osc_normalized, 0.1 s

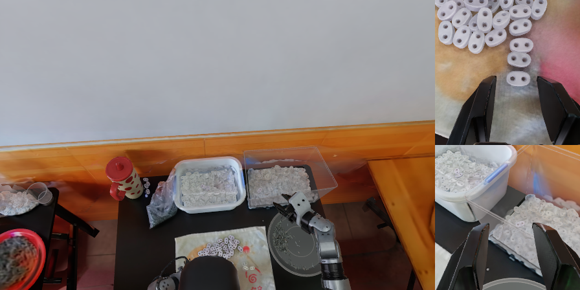R 332 -221 176, 69 56 -46, 62 -78 -1, 36. L 118 66 15, 22 -57 -79, -93 -37 1, 36. Camera 36 2 1076, 49 -2 -87, -3 -100 1

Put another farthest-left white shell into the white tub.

[0.000, 0.000, 0.000, 0.000, 0.000, 0.000, 0.12, 0.000, 0.000, 0.000, 0.008, -0.003, 0.000, 0.20]
